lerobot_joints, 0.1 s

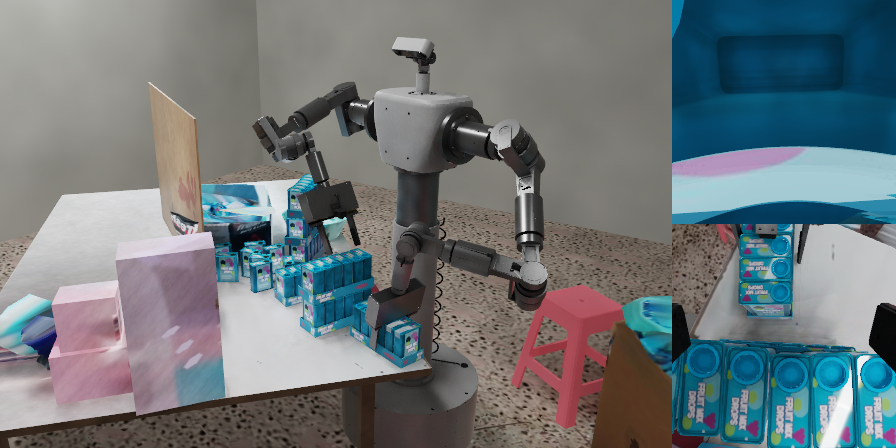R joints -18 104 26 -65 73 83 -23, 411 151 266, -6 47 -88, 100 8 -2, 94. L joints 47 55 -27 -106 -62 85 27, 372 317 32, -3 -25 -97, -100 -4 4, 94. Camera 1334 1479 922, -53 -78 -34, -83 56 0
{"right_j1.pos": -17.6, "right_j2.pos": 103.7, "right_j3.pos": 25.8, "right_j4.pos": -64.9, "right_j5.pos": 73.0, "right_j6.pos": 82.9, "right_j7.pos": -23.4, "right_grip.pos": 100, "left_j1.pos": 46.9, "left_j2.pos": 55.5, "left_j3.pos": -27.3, "left_j4.pos": -106.4, "left_j5.pos": -62.0, "left_j6.pos": 84.9, "left_j7.pos": 27.2, "left_grip.pos": 100}

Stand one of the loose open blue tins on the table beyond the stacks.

{"right_j1.pos": -14.9, "right_j2.pos": 102.1, "right_j3.pos": 26.4, "right_j4.pos": -66.6, "right_j5.pos": 75.2, "right_j6.pos": 85.6, "right_j7.pos": -23.2, "right_grip.pos": 100, "left_j1.pos": 46.9, "left_j2.pos": 55.5, "left_j3.pos": -27.3, "left_j4.pos": -106.4, "left_j5.pos": -62.0, "left_j6.pos": 84.9, "left_j7.pos": 27.2, "left_grip.pos": 100}
